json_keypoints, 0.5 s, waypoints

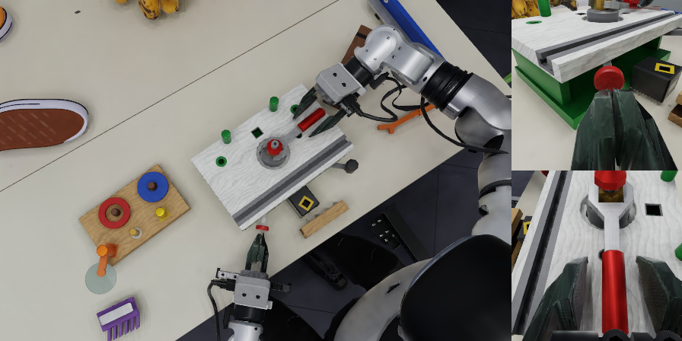R 316 -96 95, -4 84 -55, 100 6 1, 37. L 210 78 56, 70 -71 -9, -71 -70 2, 0. Camera 164 128 771, 20 -15 -97, -59 -81 1
{"right": {"points": [321.0, -196.0, 160.4, 287.6, -97.3, 94.4, 344.5, -94.1, 95.0]}, "left": {"points": [125.9, 163.4, 67.3, 202.6, 71.3, 56.0, 216.9, 85.4, 55.7]}}

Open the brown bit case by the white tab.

{"right": {"points": [320.3, -206.2, 183.6, 287.7, -107.4, 117.4, 344.2, -104.6, 118.0]}, "left": {"points": [125.8, 163.5, 67.2, 202.6, 71.4, 56.1, 216.8, 85.5, 55.7]}}
